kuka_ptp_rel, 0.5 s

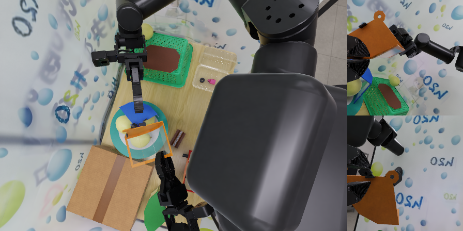R joints -60 -55 77 -92 -101 60 65, 289 -62 417, -40 91 8, 15 15 -98, 21. L joints -59 84 -132 -138 -26 -7 41, 186 63 352, 52 -85 -6, -59 -31 -74, 3. Camera 156 19 973, 4 -15 -99, -97 -25 0

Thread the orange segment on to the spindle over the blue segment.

R: PTP_REL {A1 0.65, A2 0.20, A3 -0.02, A4 -1.16, A5 -1.53, A6 -0.73, A7 -2.27}
R: GRIP(21.8)
L: PTP_REL {A1 -0.01, A2 -0.05, A3 -0.07, A4 0.00, A5 -0.01, A6 0.09, A7 0.15}
L: GRIP(0.0)
